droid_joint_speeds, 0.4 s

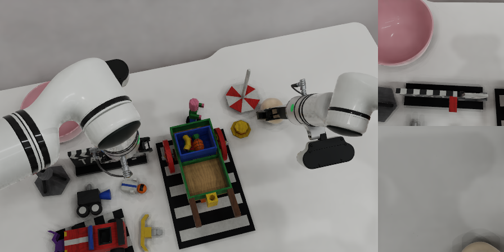R joints 49 94 -151 -55 40 37 -117, 489 -234 33, 50 -1 -87, 1 100 -1, 60. L joints -72 -90 148 75 -66 -68 -72, 414 106 145, 26 1 -96, 1 -100 0, 11. Camera 111 68 804, 45 -11 -89, -25 -97 0

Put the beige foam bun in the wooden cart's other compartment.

[0.00, 0.00, 0.00, 0.00, 0.00, 0.00, 0.00, 0.07, 0.00, 0.00, 0.00, 0.00, 0.00, 0.00, 0.00, 0.81]
